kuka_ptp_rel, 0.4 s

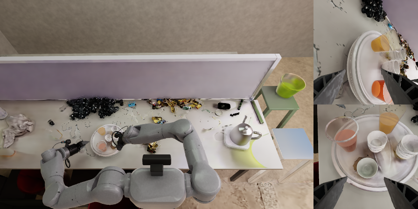R joints -9 -97 -23 -75 99 31 -14, 352 279 124, 17 54 -82, 95 -30 0, 59. L joints 112 -25 -100 -60 -77 47 -48, 345 507 106, 61 -48 -63, 18 -69 70, 58. Camera -171 -14 1333, 57 2 -82, 1 -100 -2

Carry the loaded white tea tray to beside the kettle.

R: PTP_REL {A1 2.39, A2 1.33, A3 2.08, A4 -3.03, A5 2.09, A6 1.94, A7 -1.51}
R: GRIP(60.4)
L: GRIP(57.9)
